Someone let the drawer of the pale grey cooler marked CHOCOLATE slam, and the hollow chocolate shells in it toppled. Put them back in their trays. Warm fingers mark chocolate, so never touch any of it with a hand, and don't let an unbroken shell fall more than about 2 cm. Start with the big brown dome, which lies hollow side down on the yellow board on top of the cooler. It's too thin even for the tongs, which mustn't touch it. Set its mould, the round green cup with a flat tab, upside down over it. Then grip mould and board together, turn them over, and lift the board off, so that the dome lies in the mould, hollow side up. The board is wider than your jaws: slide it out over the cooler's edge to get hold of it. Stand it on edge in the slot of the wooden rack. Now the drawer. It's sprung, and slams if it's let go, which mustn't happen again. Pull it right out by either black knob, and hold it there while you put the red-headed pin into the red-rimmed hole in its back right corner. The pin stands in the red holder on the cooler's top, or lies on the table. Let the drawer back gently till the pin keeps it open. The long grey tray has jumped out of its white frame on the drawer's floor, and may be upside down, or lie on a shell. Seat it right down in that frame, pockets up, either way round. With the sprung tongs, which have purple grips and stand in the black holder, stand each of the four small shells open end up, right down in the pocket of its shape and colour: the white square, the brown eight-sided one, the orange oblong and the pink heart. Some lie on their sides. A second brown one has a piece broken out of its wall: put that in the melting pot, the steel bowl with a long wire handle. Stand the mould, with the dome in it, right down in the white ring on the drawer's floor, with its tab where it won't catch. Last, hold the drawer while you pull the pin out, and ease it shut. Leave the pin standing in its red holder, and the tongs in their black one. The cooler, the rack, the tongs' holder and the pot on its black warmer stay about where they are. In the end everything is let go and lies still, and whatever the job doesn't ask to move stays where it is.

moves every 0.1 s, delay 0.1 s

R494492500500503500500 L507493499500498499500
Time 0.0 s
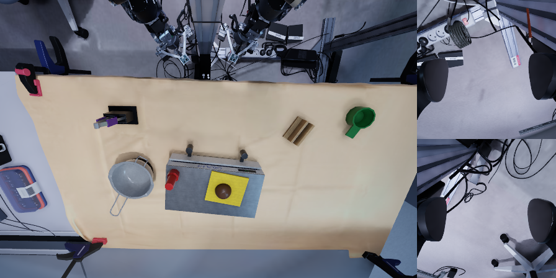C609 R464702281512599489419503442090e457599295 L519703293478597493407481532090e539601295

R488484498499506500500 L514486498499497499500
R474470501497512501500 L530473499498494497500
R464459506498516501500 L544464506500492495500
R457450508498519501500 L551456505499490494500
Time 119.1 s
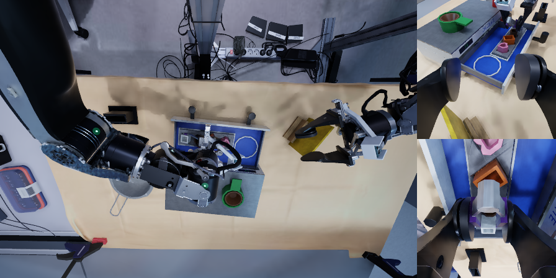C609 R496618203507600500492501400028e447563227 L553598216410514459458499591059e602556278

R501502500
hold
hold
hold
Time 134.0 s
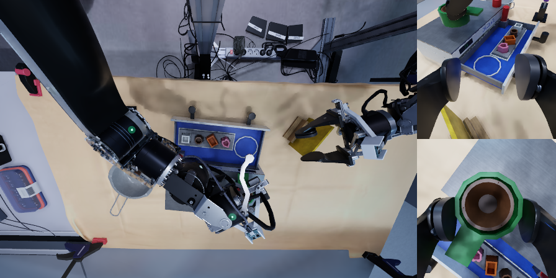C609 R522599176537579452421500439066e461567228 L553598216410514459458499591059e602556278

R519516552500472500490
R513535540501481500490
R509546527501488500490
R503547516502494501490e500517513
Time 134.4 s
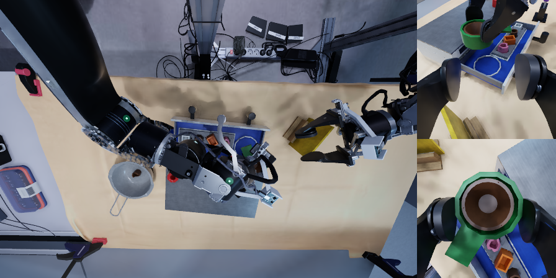C609 R529606193552578465445499416066e457573231 L553598216410514459458499591059e602556278

R501541510502497501490
R501528505
R501519503
R503509503
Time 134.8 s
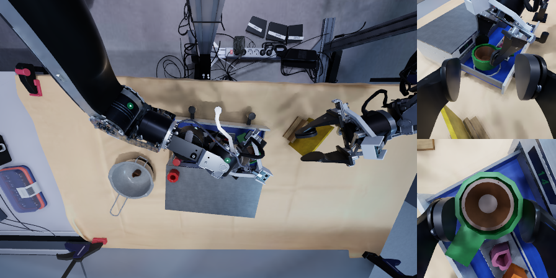C609 R528620196552580468448500415066e456577235 L553598216410514459458499591059e602556278

R504503503
R504500503
R504500503
R503500502
R503500502
R503500502
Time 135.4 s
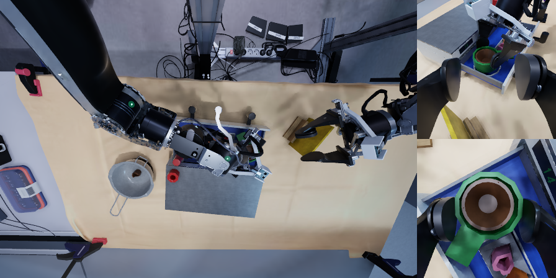C609 R528622196552580469448500414066e457578236 L553598216410514459458499591059e602556278

R502500501
hold
hold
hold
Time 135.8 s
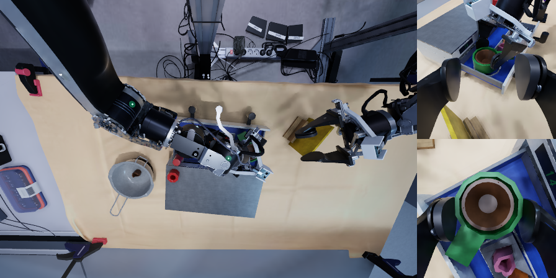C609 R529621196552579469449500414066e457578236 L553598216410514459458499591059e602556278

R498504500500498500490
R495508500500497501490
R494510500
R495509500
R496508500
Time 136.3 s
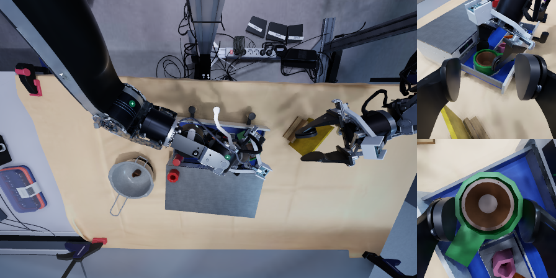C609 R529623196553579470452500413066e457578236 L553598216410514459458499591059e602556278

R497507500
R497505500
R496505500e500505505
R496505501e500505505
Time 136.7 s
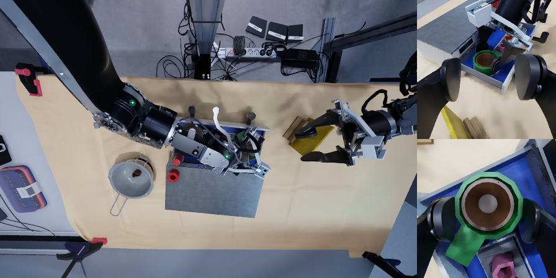C609 R529624196554579470452499412066e457579236 L553598216410514459458499591059e602556278

R495506501
R496505501
R496505501
R495505501
R495505501
R496505501
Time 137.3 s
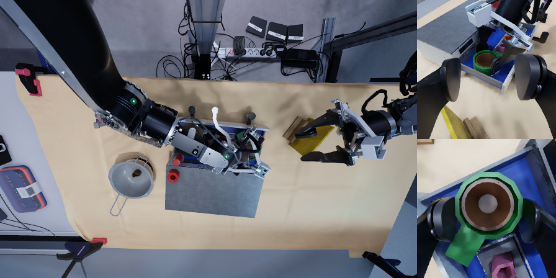C609 R529624196554578470452500412066e457579237 L553598216410514459458499591059e602556278

R495502501
R493499500501500503490
R493502500501500503490
R494504499
R495505499
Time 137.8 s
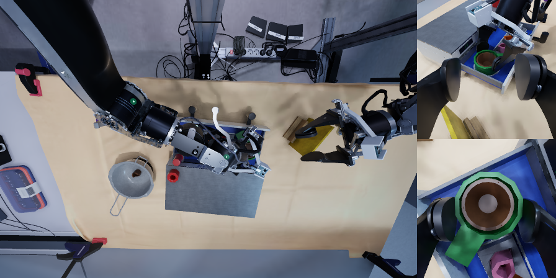C609 R528624196553580471452499412066e457579237 L553598216410514459458499591059e602556278

R495507499
R495507499
R494506500
R494506501
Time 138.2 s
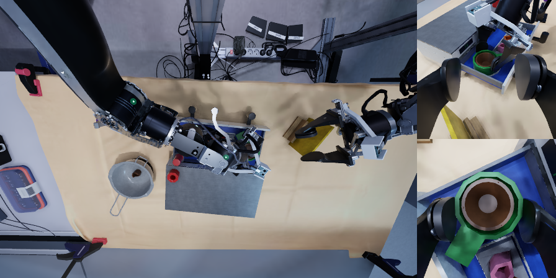C609 R529624196554579470452499412066e457579237 L553598216410514459458499591059e602556278

R494506501
R494506501
R494506501
R494506501
R494506501
R495502502501502502490
R496499501501504501490
R497496501500504500490
R499493501
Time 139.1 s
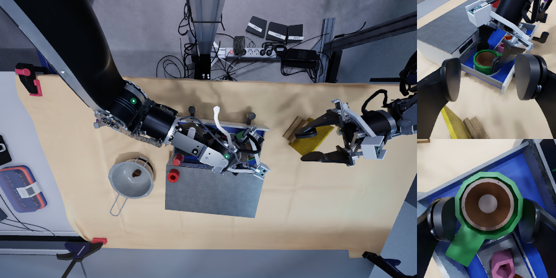C609 R528624196552580469449499414066e457579237 L553598216410514459458499591059e602556278

R500494500
R501494499
R501495499
R501495499
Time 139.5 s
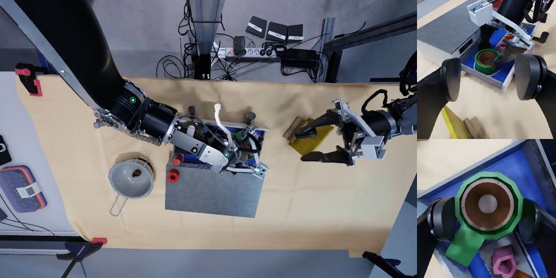C609 R527624196551580468448499415066e457580238 L553598216410514459458499591059e602556278

R501496498
R501496498
R501497499
R501497500
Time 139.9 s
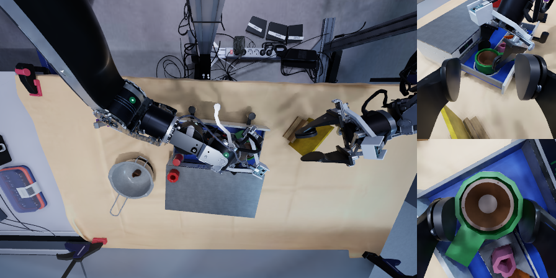C609 R527624196551580468448499415066e457580238 L553598216410514459458499591059e602556278

R501498500
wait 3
R499501498
R499503498500501500490
R500504498
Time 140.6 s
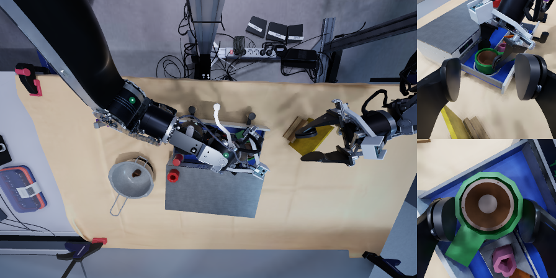C609 R527623196552580468448500415066e457580238 L553598216410514459458499591059e602556278

R500506499
R500506500
R501506501
R500506501
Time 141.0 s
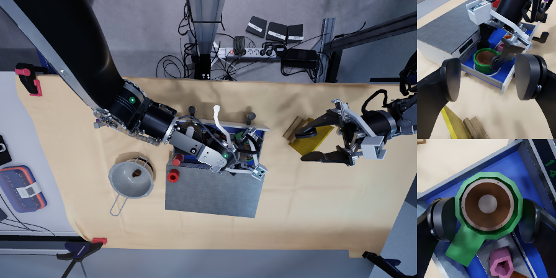C609 R527624195552579467447499415066e457580238 L553598216410514459458499591059e602556278

R499506502
R499505502
R499505502
R499505502
R499505502
R499505502
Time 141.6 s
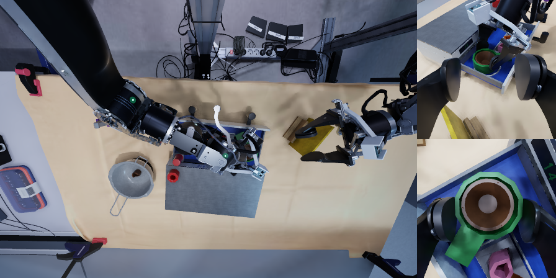C609 R528624195552578467447499415066e457580238 L553598216410514459458499591059e602556278

R499504502
R498504503
R498502504
R498500505
R499500506
R499501506
R500500503
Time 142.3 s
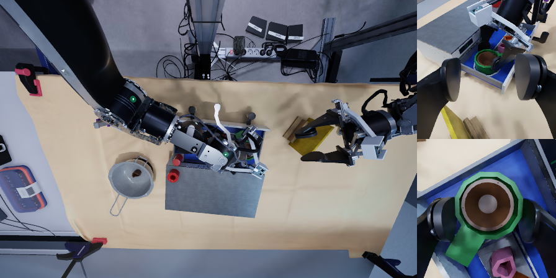C609 R527625196551579467447499415066e457580238 L553598216410514459458499591059e602556278

R500501501
R500502501
R500503501
R500502501
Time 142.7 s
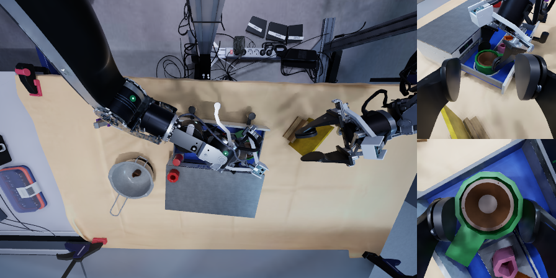C609 R527625196552579467447499415066e457580238 L553598216410514459458499591059e602556278

hold
hold
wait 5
R500501501500500500514 L496502503502496499500
R500501501500500500513 L493505505503491498500
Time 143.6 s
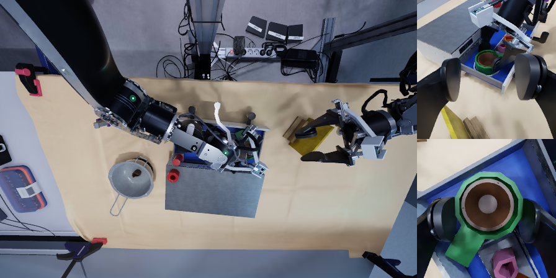C609 R527625196552579467447499415067e457581238 L553598215411514457457500590059e602555279

R500493500500500500510 L486510514507485497500
R500483498 L482516520510479495500
R492471498498503496500 L476519527512476495500
R484463496496506493500 L475521530513474495500
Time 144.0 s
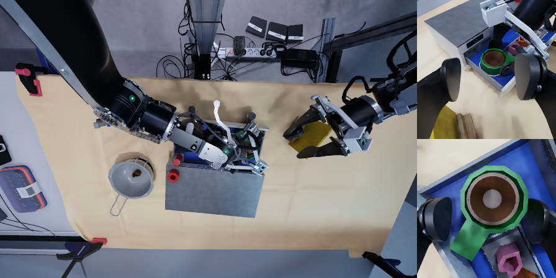C609 R527623198551580468448500415078e455581239 L547600217427521435433499575059e604552283

R462470497492514490491 L472520531514473496494
R447480499490520486491 L469519530514473496494
R440490504491524488489 L466524528512475499494
R441494505493526490493 L464528525510476500500
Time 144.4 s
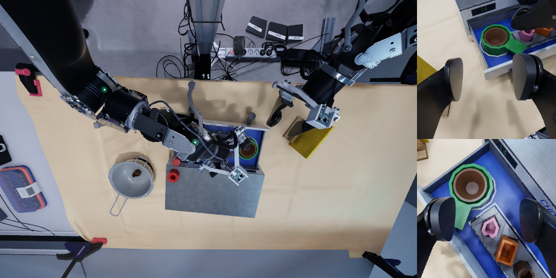C609 R513612197554567449431500428069e441583246 L539607225463539415408501540053e601559287

R449491505493526492491 L469535520509481501500
R453492505494527494494e489517545 L482541520508479502500
R457491504494528497492e500519542 L487539519509485503500
R459493506496529497495 L488526512506492503500
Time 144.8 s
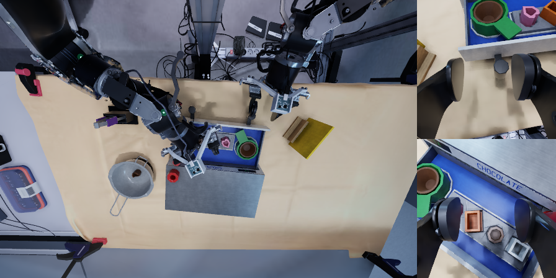C609 R492609198534555424409500459058e431588262 L529619231485547413402501517051e583583301

R468492506496525498493 L495510504502496501500e478510518
R471492504496524500500e533522537 L498503501e483506517
R478495505498521499495e536519531 L499502502
R484497506500517498500 L498502502
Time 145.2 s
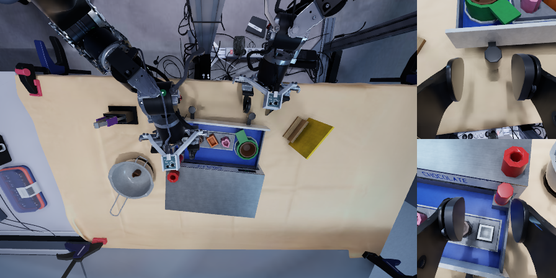C609 R477606199504550414400497494049e437594274 L527623232489549413401500512051e575587307

R489496503499512499500
R492494500498508499500e522507513 Le485502516
R496496500499504499500e517505510 Le486502516
R499498501500503498500 L501502503
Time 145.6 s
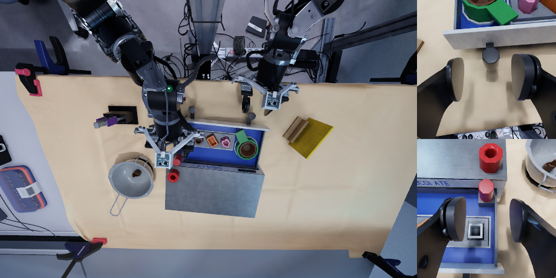C609 R473605200492550414400496508048e445598280 L527622231489548413401500513051e573588309

R500498500 L500501502
R499496498
R499497498
R499496498
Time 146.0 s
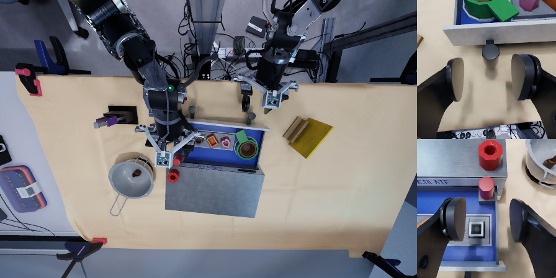C609 R473606201491550414400497509048e447598281 L526623232489549414401499512051e571588311

R499497499
R499498499
hold
hold
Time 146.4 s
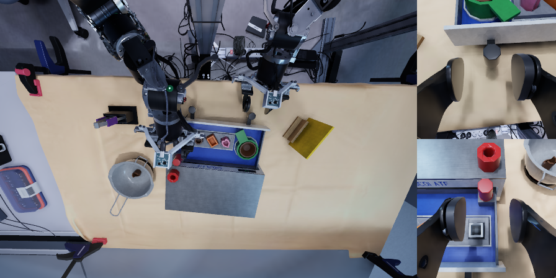C609 R473605201490550414400497509048e448598281 L527623232489549414401499512051e570588311

hold
R502507499 L498504495
R503515497 L497508491
R504519497e516503513 L496513487e481510500
R503519499e520504516 L494514484e477512499
R503513502 L496512486
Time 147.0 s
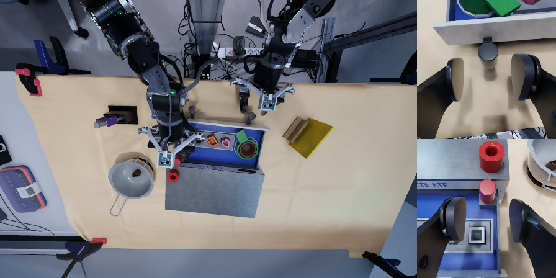C609 R473609199491548413400497509048e450599283 L526627230489551415401500513051e567590311

R502507502 L496507488
R501503501e508501506 L498502491
R500502501e508501506 L499499495e494502501
R500503502 L500499497498500501460e495501503
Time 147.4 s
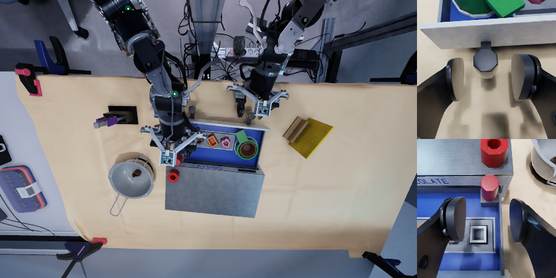C609 R474610199491549413400498509048e454599285 L524630227489550414401500512051e563593309

R500502501 L501500499499500501460
L500501500500500500471
L500501500500500500488
L500500500500500500488
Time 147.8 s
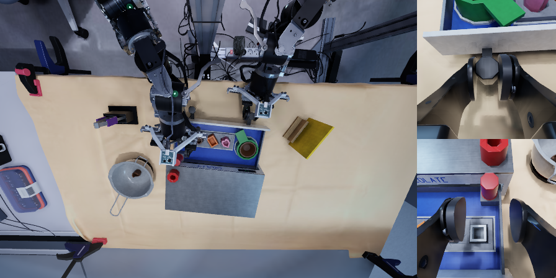C609 R474611199491550414400498509048e455599286 L525629225489549413401499512021e562593310

L500500500500500500488
L501500505
L501500511
L501501516
Re506500505 L501502517
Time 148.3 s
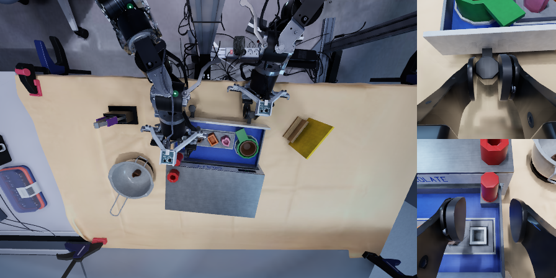C609 R474611199491550414400498509048e455599286 L525629227489548413401499512021e562592311

Re506500505 L501501511e496496513
L500501506e495498509
L500501503
L500501503
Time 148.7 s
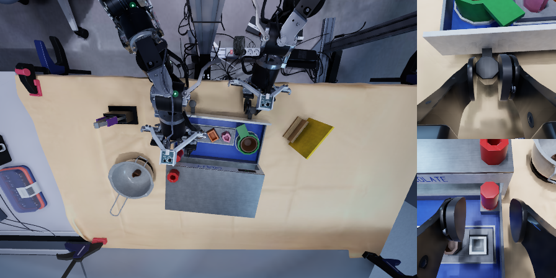C609 R474611199491550414400498510048e456600287 L525629230489548413401499512021e561591314

L500501503
L500501503
L500501503
L500501503
R500505495 L500501503
R499509491 L500501503
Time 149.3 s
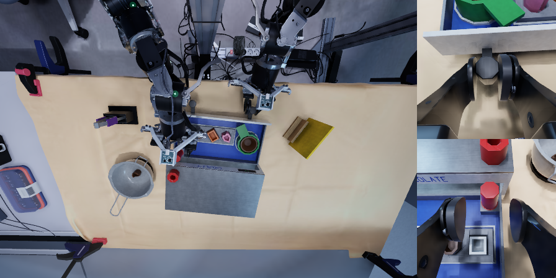C609 R474611199491549414400498510048e457600287 L525629230489548413401499512021e561591314

R499514487 L500501503
R498514483 L500501503
R499512485 L500501503
R499508488499499499500 L500501503
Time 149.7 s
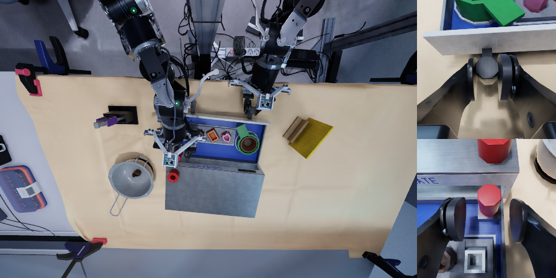C609 R473617195490550414400497510048e457600285 L525629230489548413401499512021e561591314

R500503493 L500501503
R499501497 L500501503
R500499498500500500462 L500501503
R500499498500500500462 L500501503
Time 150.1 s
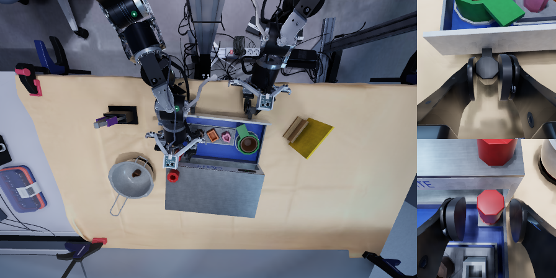C609 R473619193492549413400498509041e457600283 L525629230489548413401499512021e561591314

R500499498500500500477 L500501503
R501499499500500500489 L500501503
R501499499500500500488 L500501503
R501499499500500500488 L500501503
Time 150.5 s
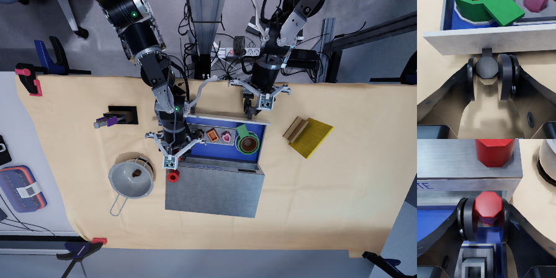C609 R473619192491549413400498509022e457600283 L525629230489548413401499512021e561591314

R500495499 L500501503
R500491499 L500501503
R500484499 L500501503
R501476499 L500501503
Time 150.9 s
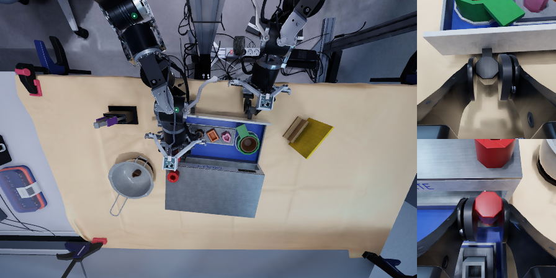C609 R473618192491551414400498510022e457599282 L525629230489548413401499512021e561591314

R501457499 L500501503
R501441499 L500501503
R498436486496499500490 L500501503
R496442476496500499490 L500501503
